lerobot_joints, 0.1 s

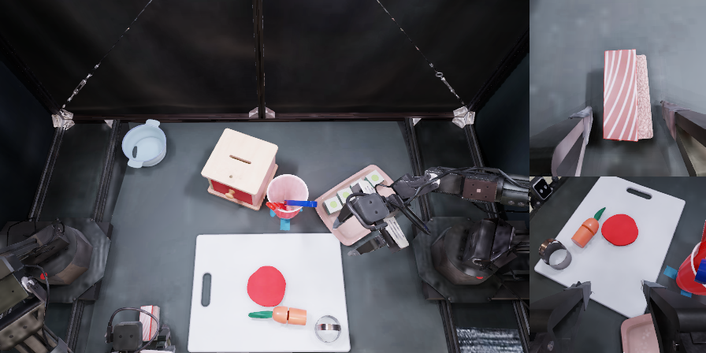R joints -25 -32 56 46 45 -78, 9 -181 165, -29 62 -73, 90 43 1, 50. L joints -52 29 20 22 83 -160, -163 252 14, 71 7 -70, 9 -100 0, 59. Camera -230 -25 937, 45 2 -89, 0 -100 -2
{"right_j1.pos": -25.1, "right_j2.pos": -31.9, "right_j3.pos": 55.6, "right_j4.pos": 46.4, "right_j5.pos": 44.5, "right_j6.pos": -77.9, "right_grip.pos": 84, "left_j1.pos": -52.5, "left_j2.pos": 28.9, "left_j3.pos": 19.8, "left_j4.pos": 21.9, "left_j5.pos": 82.6, "left_j6.pos": -159.6, "left_grip.pos": 98}

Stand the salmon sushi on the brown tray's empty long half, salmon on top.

{"right_j1.pos": -22.2, "right_j2.pos": -30.6, "right_j3.pos": 55.9, "right_j4.pos": 47.9, "right_j5.pos": 41.5, "right_j6.pos": -76.9, "right_grip.pos": 85, "left_j1.pos": -52.5, "left_j2.pos": 28.9, "left_j3.pos": 19.8, "left_j4.pos": 21.9, "left_j5.pos": 82.6, "left_j6.pos": -159.6, "left_grip.pos": 100}
